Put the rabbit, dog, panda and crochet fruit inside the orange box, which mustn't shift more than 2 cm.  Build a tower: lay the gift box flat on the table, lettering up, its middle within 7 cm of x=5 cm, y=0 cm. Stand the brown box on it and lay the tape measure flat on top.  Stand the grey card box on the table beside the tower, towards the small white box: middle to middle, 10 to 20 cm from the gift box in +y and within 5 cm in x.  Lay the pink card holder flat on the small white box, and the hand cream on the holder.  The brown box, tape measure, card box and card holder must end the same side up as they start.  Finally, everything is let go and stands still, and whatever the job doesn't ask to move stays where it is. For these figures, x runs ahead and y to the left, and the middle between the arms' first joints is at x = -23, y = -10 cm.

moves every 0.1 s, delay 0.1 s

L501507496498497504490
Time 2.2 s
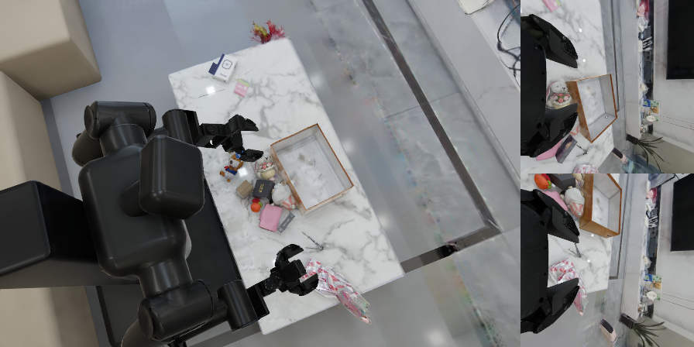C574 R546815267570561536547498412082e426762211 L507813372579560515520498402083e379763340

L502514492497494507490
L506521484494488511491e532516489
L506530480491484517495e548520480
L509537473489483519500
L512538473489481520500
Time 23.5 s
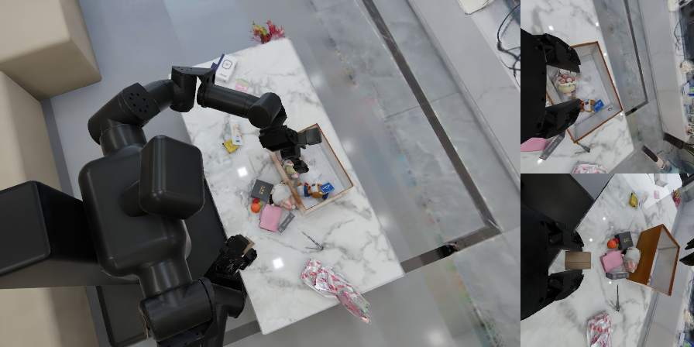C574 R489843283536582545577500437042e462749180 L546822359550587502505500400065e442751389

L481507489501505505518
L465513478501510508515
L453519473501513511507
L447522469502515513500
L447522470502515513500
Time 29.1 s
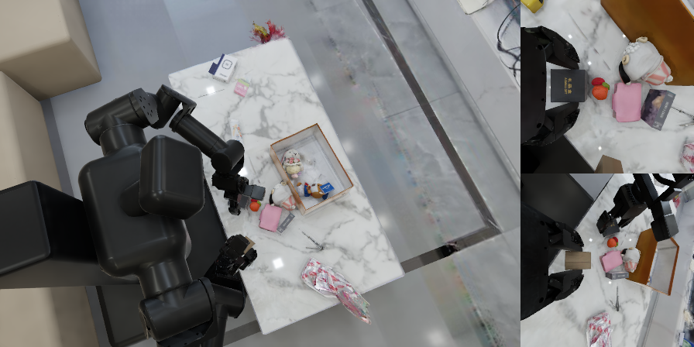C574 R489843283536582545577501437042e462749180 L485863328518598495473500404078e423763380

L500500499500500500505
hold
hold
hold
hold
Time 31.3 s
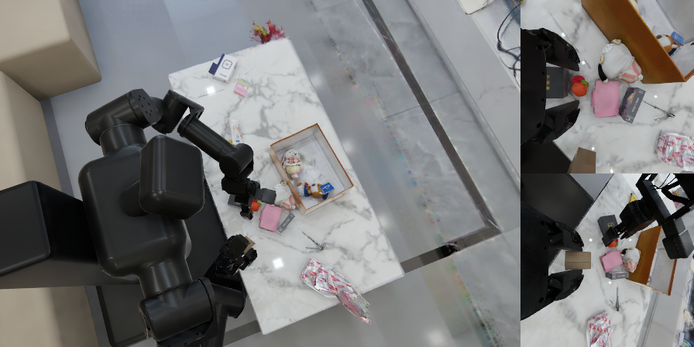C574 R489843283536582545577501437042e462749180 L498860323525597493474500403071e429764376

L501506499500501500460
L500502500500501500460
L501500501500500500460
L500500500500500500460
L500500500500500500460
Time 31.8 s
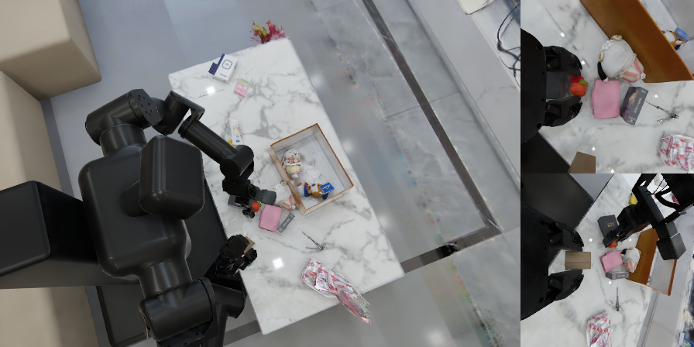C574 R489843283536582545577501437042e462749180 L498862323525597493473500404046e430765375

L500500500500500500460
L500488500500500500460
L500476500
L503455499
L503441498
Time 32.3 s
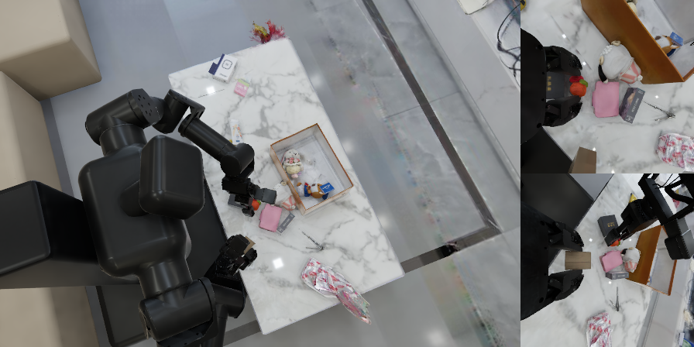C574 R489843283536582545577501437042e462749180 L498856323524597494473501404046e430764376

L513437505499499497490
L521439513500498496490
L534453528503497494490
L545466535504496493490
L549481543506495493490
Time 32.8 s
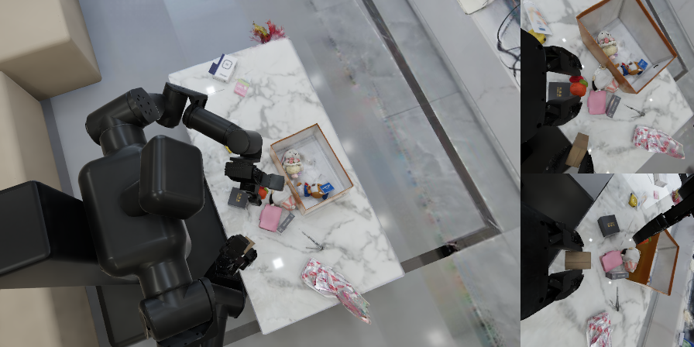C574 R489843283536582545577501437042e462749180 L507830331528596497477504403046e433761380

L551493546506495493490
L550497546506495494490
L550497546506494494490
L550497545506494493490
L549498545507495493490
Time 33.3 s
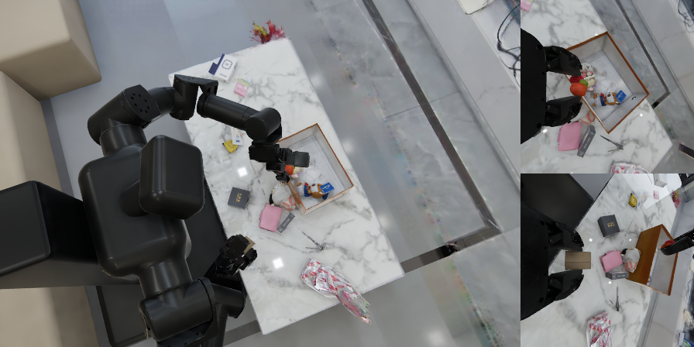C574 R489843283536582545577501437042e462749180 L532827353539592510487516402046e444755384

L547506544506495494490
L546513542506495494490
L535532534505496496490
L527548525504497497490
L512555514
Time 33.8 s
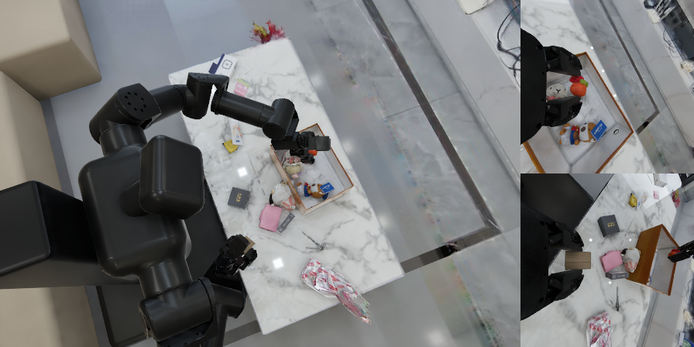C574 R489843283536582545577501437042e462749180 L556839374548585522498526404046e455750380

L502554505
L499539501
L497526500
L499517500
L499514500
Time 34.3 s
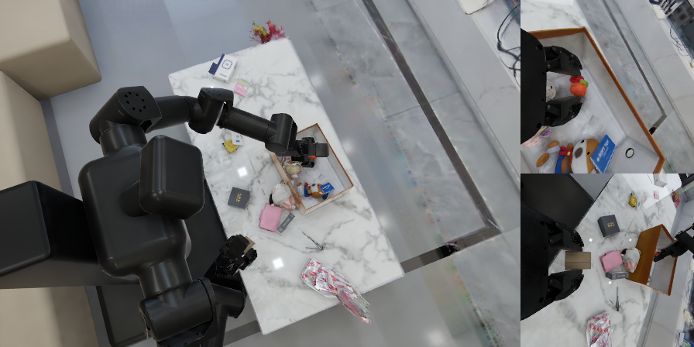C574 R489843283536582545577501437042e462749180 L557857376547585523499527404046e460753371

L499508500
L500502500
hold
hold
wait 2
L500500500500500500518
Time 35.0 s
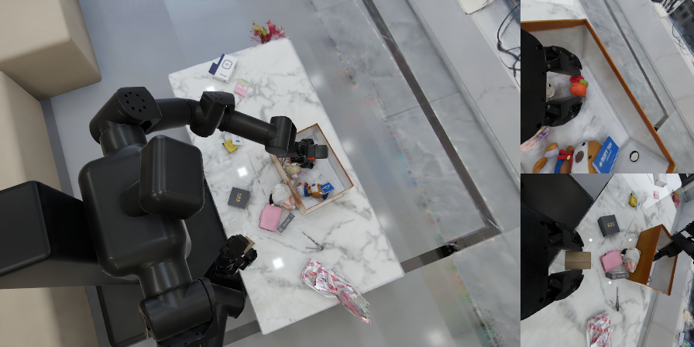C574 R489843283536582545577501437042e462749180 L557859376547585524499527404046e461753369

L500500500500500500518
L500500500500500500516
L500500500500500500507
hold
hold
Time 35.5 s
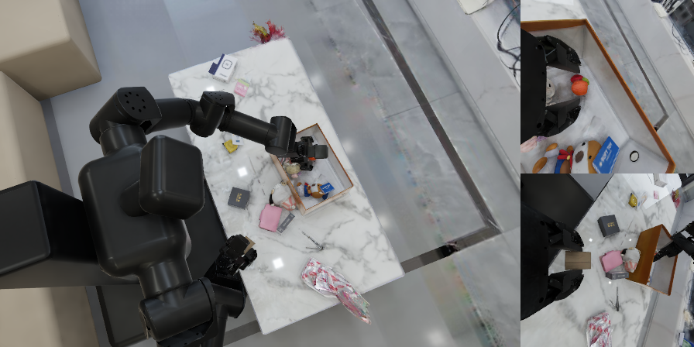C574 R489843283536582545577501437042e462750182 L557859376547585524499527404063e461753370

hold
R499499510 L499487500
R497498520499501500500 L499475499499500500500
R495496538499503501500 L498455495492501498500
R492494551499503501500 L495441492487501497500
R492493558499503501500 L492435497486500497500
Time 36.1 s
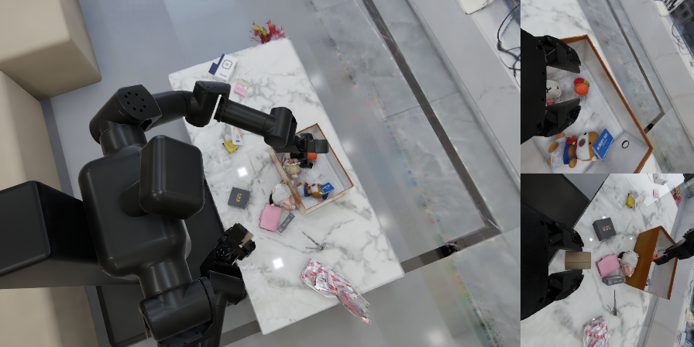C574 R487842293537583542576500435042e459757190 L555847375547587518498521402063e456751378

R491494558499503502500 L491436494484500497500
R491495559499503502500 L494450495488501497500
R491497558498504501500e483521564 L496464498492501498500e487497511
R492503550498503501500e487514556 L497482495495501499500e494502502
R492508542499502502500 L500492496
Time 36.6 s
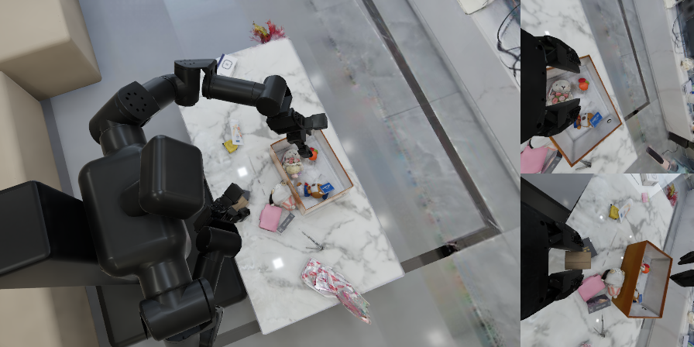C574 R483839323537585538571500430042e452771218 L551823374549587500499501400063e446747391

R497513521 L499498496
R499514508 L500498497
R500515500 L501497498
R500512500e513501500 L501497498
R500507500e512501500 L500498498
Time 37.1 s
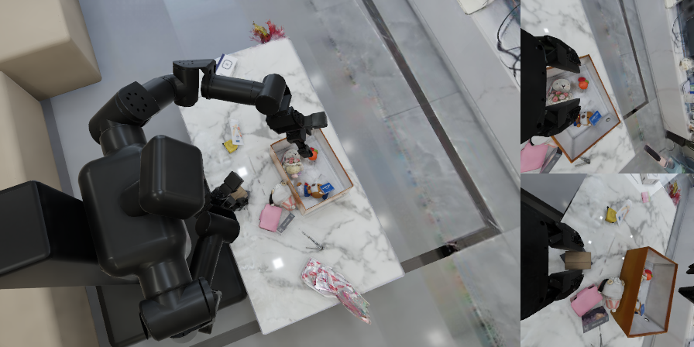C574 R481845331536586537570501429042e451773228 L551823373550587499499500400063e446747391

R502503500 L500498498
L501497498
L501497498
L500498498
L500498498
L501497498
L501497498
L500498498
L500498498
L501497498
L501497498
L500498498
R500500500500500500515 L500498498
R500500500500500500515 L501497498
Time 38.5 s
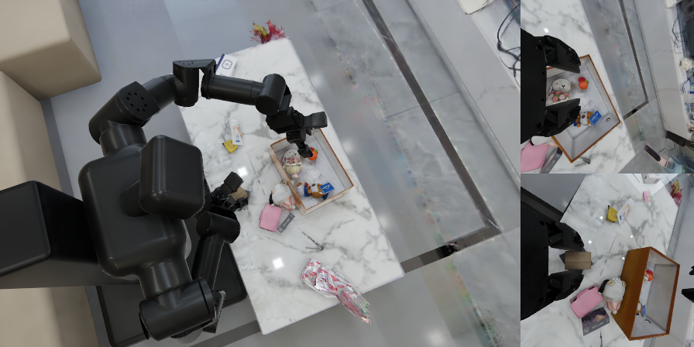C574 R482846331537586537570500429043e454773228 L551823373550587499499500400063e446747391

R500500500500500500512 L501497498
R500500499500500500506 L500498498
L500498498
L501497498
L501497498
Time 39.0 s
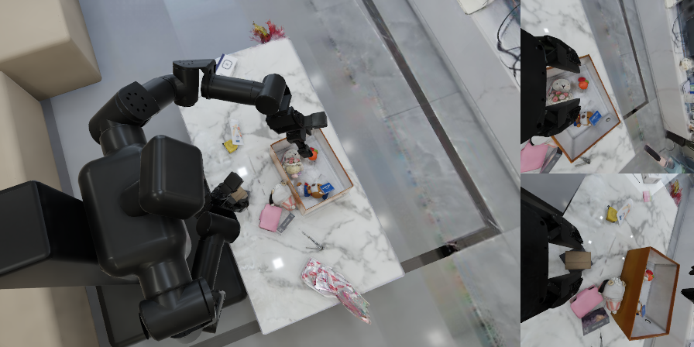C574 R482846331537585537570500429056e454773227 L551823373550587499499500400063e446747391

L500498498
L500498498
L501497498
L501497498
L500498498
L500498498
L501497498
L501497498
R500488500 L500498498
R500475500 L500498498
R517469489501499499484 L501497498
R534470477502498498484 L501497498
R551485465503498496487e533491461 L500498498
R556496465504497496494e537486456 L500498498
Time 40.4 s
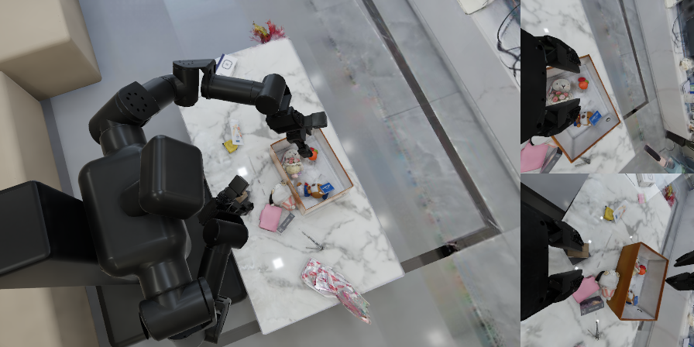C574 R489836324536585539572501431044e458771220 L551823373550587499499500400063e446747391

R559505461503497495500 L501497498
R557506463504497496500 L501497498
R555513464502497496500 L501498497
R554517466502497496500 L500498498
R537521479 L500498498
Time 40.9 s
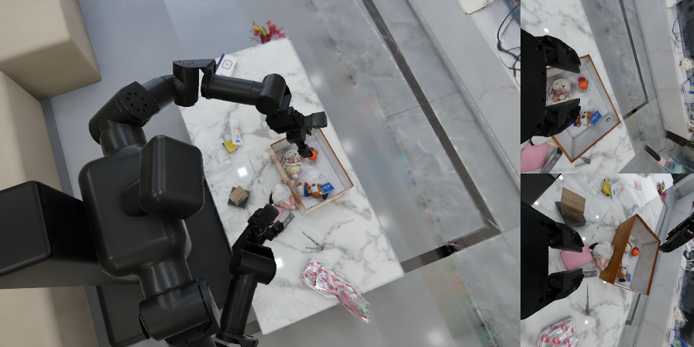C574 R518840304538579548577501437041e473763200 L551823373550587499499500400063e446747391

R524524490e502501503 L501497498
R508514500e498504506 L501497498
R503505499 L500498498
L500498498
L501497498
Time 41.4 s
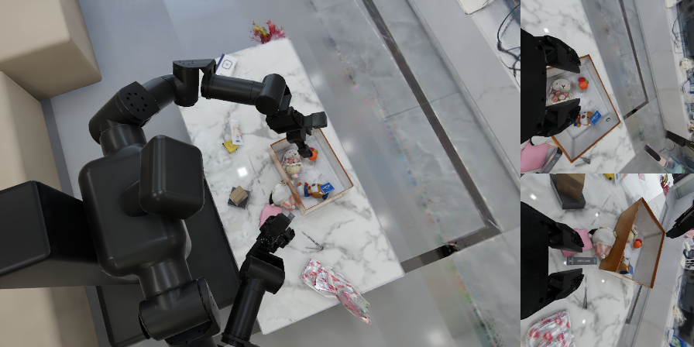C574 R524846302539579547577500436041e476761199 L551823373550587499499500400063e446747391

L501497498
L501498497
L500498498
L500498498
L501497498
L501497498
L500498498
L500498498
L501497498
R503507504 L501497498
R507513508500501500500 L500498498
R506518507 L500498498
R505520505 L501497498
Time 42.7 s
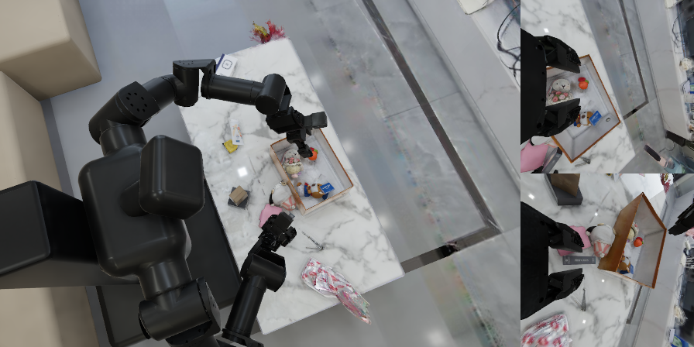C574 R527850304540578547576500436041e476763202 L551823373550587499499500400063e446747391

R503518503 L501498498
R502513503 L500498498
R500507501500500500494 L500498498
R500503500500500500494 L501497498
R499501500500500500487 L501497498
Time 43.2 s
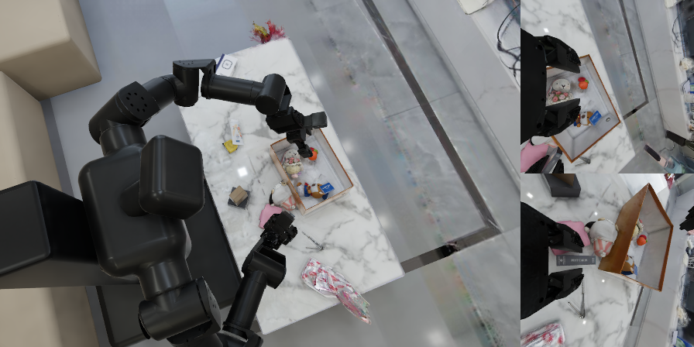C574 R528856305540579547576500435037e476765206 L551823373550587499499500400063e446747391

R499501500500500500487 L500498498
R499500500500500500487 L500498498
R499501500500500500487 L501497498
R499501500500500500487 L501497498
R499501500500500500488 L500498498
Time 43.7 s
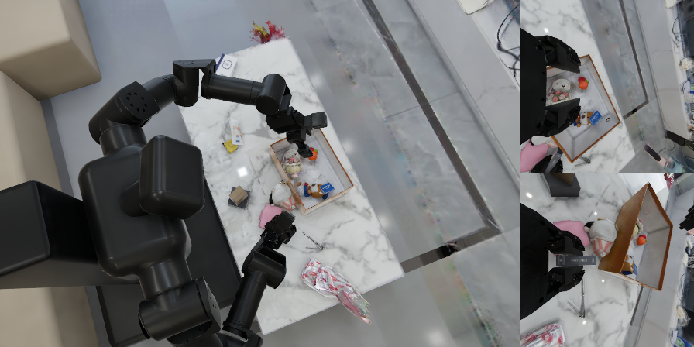C574 R528856305540578547576500435023e476765206 L551823373550587499499500400063e446747391

R498501499499500500494 L500498498
R498501499499499500494 L501497498
R498501499500499500494 L501497498
R498501499500500500504 L500498498
L500498498
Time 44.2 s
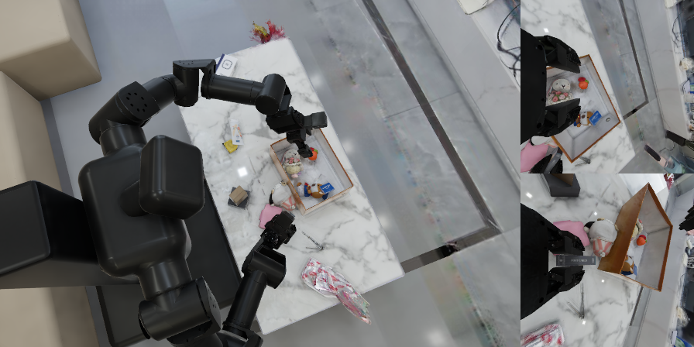C574 R528856306540578548576500435023e476765206 L551823373550587499499500400063e446747391

L501497498
L501497498
R501489499 L500498498
R504477498 L500498498
R507455503501498500500 L501497498
R506440507501497499500 L501497498
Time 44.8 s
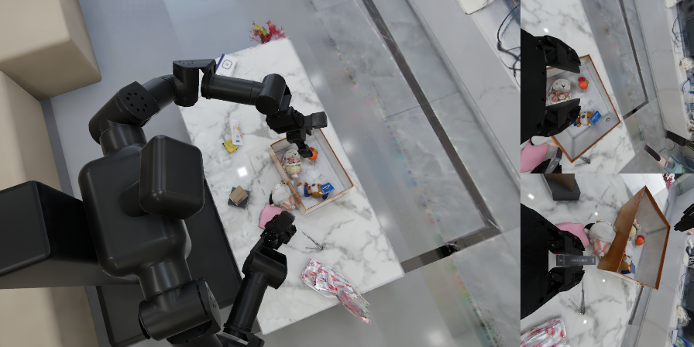C574 R527848304538580546577501436023e477764205 L551823373550587499499500400063e446747391

R491442523501492498500 L500498498
R472452535501487498500 L500498498
R456469542502484500500 L501497498
R451479544502483500500e501510523 L501498498
R448486543501482500500e499511528 L500498498
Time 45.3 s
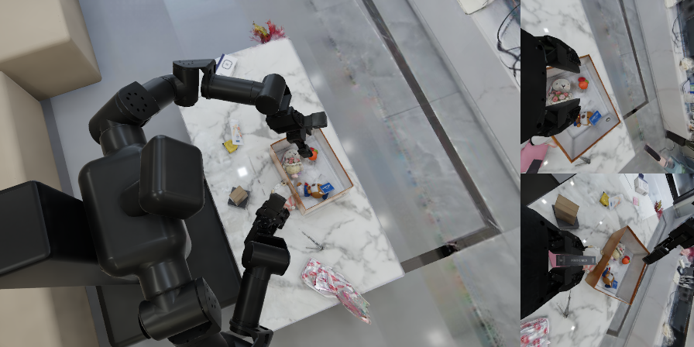C574 R516829317530579553587500451023e482763207 L551823373550587499499500400063e446747391

R447487544501482500500 L500498498
R448488542501482500500 L501497498
R448488542501482500500 L501498498
R449490541500483499500 L500498498
R448491541500483499500 L500498498
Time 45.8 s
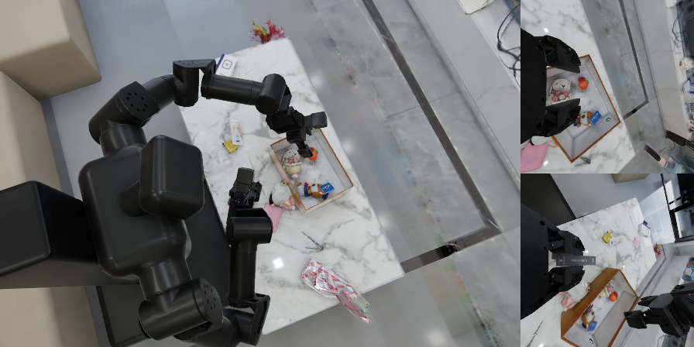C574 R489823339512579561598500480023e483767223 L551823373550587499499500400063e446747391

R449503540500483500500 L501498498
R452514538500483500500 L501497498
R464537527500488499500 L500498498
R475553518500492499500 L500498498
R487563503497495500500 L501497498
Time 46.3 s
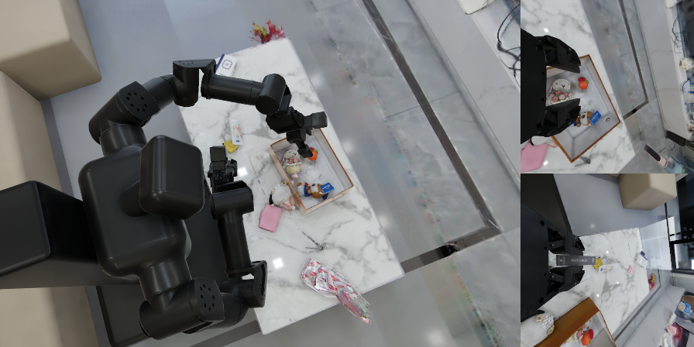C574 R467831358496577564600500505023e485768241 L551823373550587499499500400063e446747391

R496558500 L501498498
R502542498 L500498498
R500528497 L500498498
R498517500 L501498498
R499514500 L501498498
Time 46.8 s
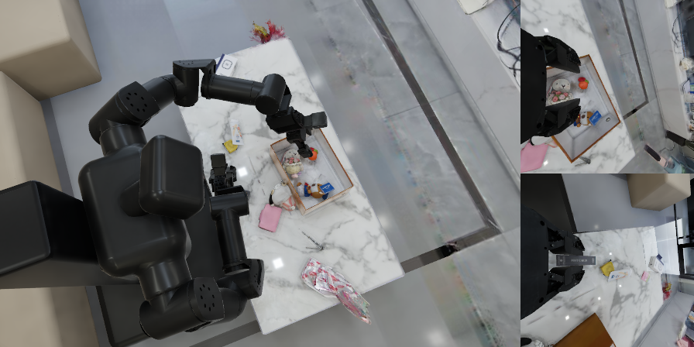C574 R465853359495579562600500508023e483768245 L551823373550587499499500400063e446747391

R499508500 L500498498
R499503499 L500498498
L500498498
L501498498
L501498498
L500498498
L500498498
L501498498
L501498499
L501498499
L500498499
L500498499
L501498499
R500499500501500500515 L501498498
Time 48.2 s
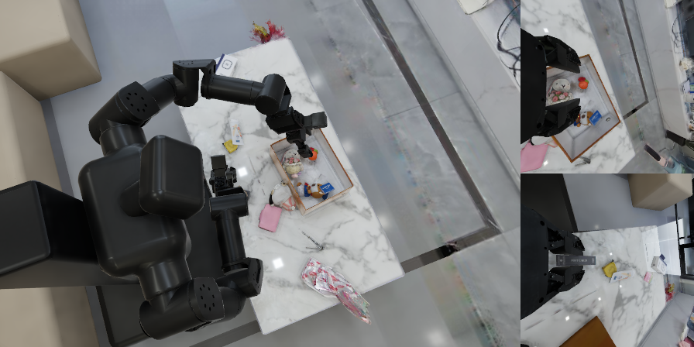C574 R465855359494579562600500508023e482768246 L551823373550587499498500400063e446747391

R500499501501500500515 L501498498
R499500500500500500512 L500498499
R500501499499500500505 L500498499
L501498498
L501498498
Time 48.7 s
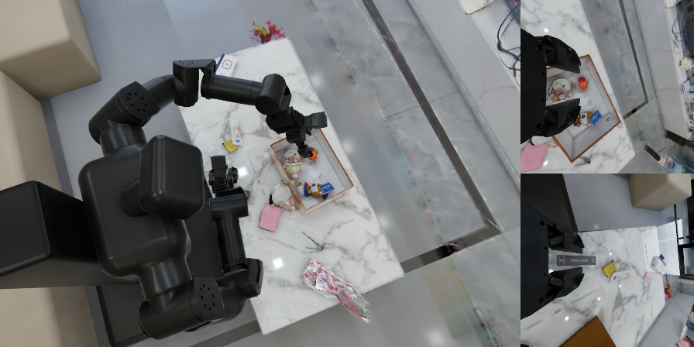C574 R465855359494578562600500509036e483769245 L551823373550587499498500400063e446747392

L501498499
L501498499
L500498499
L500498499
L501498498
L501498498
L501498499
L500498499
L500498498
R500489500 L497499492500506500520
R500477500 L493500485500512500520
R505457497502502500500 L485502476501521501516
R509446491502503499500 L480503468502528501508
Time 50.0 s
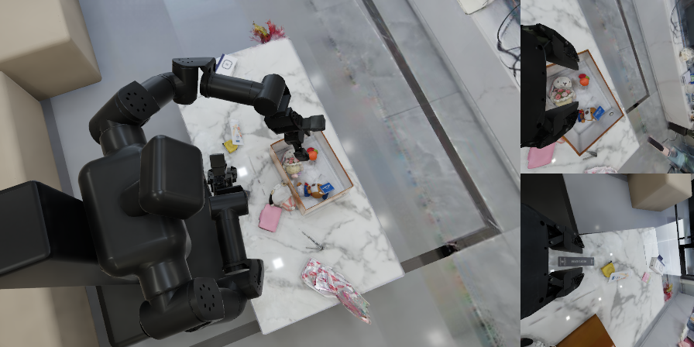C574 R465849358495579561600501508036e484768243 L549823369549587492486499401078e445745393

R518453475502506499500 L477504464502532501500
R524463461503509500500 L477505461502534501500
R530480449502511500500 L476505462502534500500
R530485450503512500500 L475505461502534500500
R530489448502512500500 L474506462502534501500
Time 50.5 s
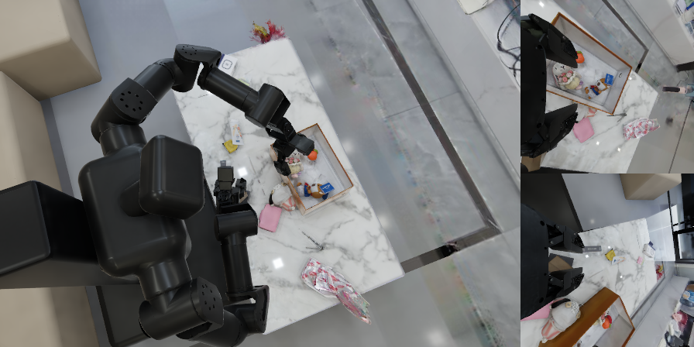C574 R477832340505577563600499493036e486766222 L537826350536588468434500425083e446738399

R530490448502512500500e486484442 L475506460502535501500
R531490448503513500500e484480443 L475505460502535500500e512497495
R530491447503513500500 L474505460501535500500e513500492
R532491446502512499500 L474508459501534500500
R532491447502512499500 L476512462502533500500
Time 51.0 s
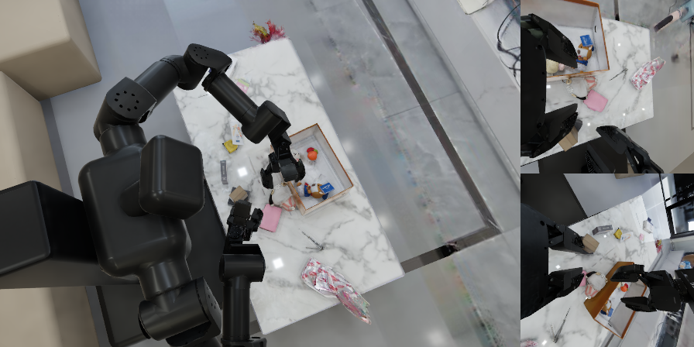C574 R495828309521575563595499469036e481753191 L522829327507589455401500486083e453736395

R532492447502513499500 L477526465502530500500
R531493446501513500500 L479538465502528500500
R531493446501512500500 L482549472502519501500
R533492446501512499500e498455472 L486554478501510501500
R532493445501512499500e501455477 L491545489501503501500
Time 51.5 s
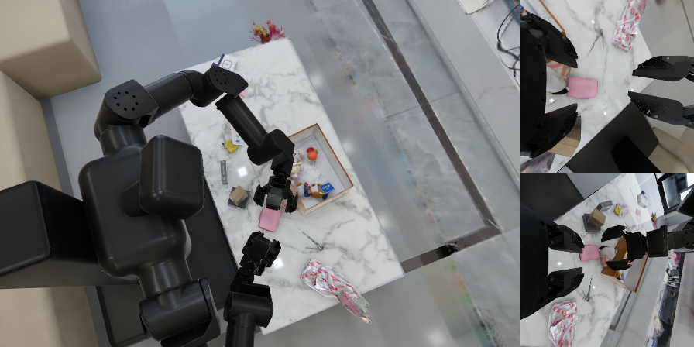C574 R512823282536572559585499448036e481731173 L514848310489590458404501527083e463742383

R532495444501512499500 L494533494
R531496446501511499500 L498517498e497512489
R530496447501511500500 L498506500e496507496
R522497459500508500500
R515498471499505499500 L501500502
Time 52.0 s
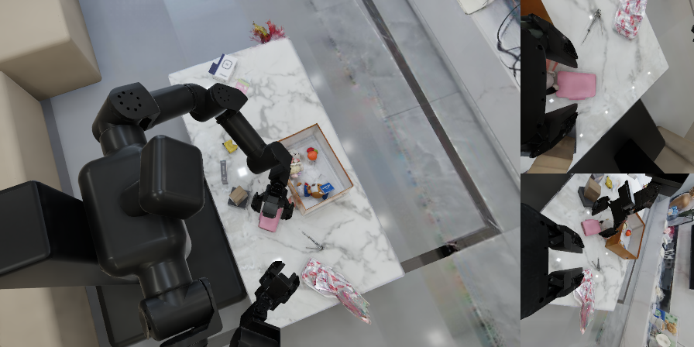C574 R527820258547571553574500433036e485712167 L512856308488590458404500528083e463747376

R505499487
R500502495
R498501499
hold
hold
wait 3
